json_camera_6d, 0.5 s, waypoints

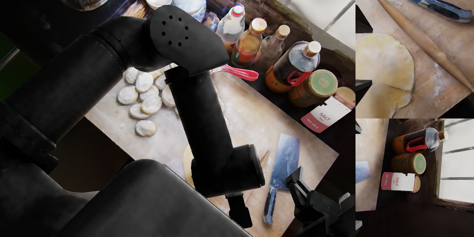R 331 137 618, 42 -58 70, 86 49 -11, 107. L 143 157 782, 16 18 97, -96 25 11, 67. Camera 898, 0 -20 -98
{"right": {"position": [0.331, 0.137, 0.618], "rotation": [0.283, -0.652, -0.703, 0.863, 0.493, -0.110], "gripper": 0.107}, "left": {"position": [0.143, 0.157, 0.782], "rotation": [0.223, 0.950, -0.217, -0.962, 0.251, 0.111], "gripper": 0.067}}

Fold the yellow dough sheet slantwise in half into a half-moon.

{"right": {"position": [0.331, 0.137, 0.618], "rotation": [0.283, -0.652, -0.703, 0.863, 0.493, -0.110], "gripper": 0.107}, "left": {"position": [0.203, 0.137, 0.830], "rotation": [0.199, 0.959, -0.203, -0.978, 0.209, 0.028], "gripper": 0.036}}
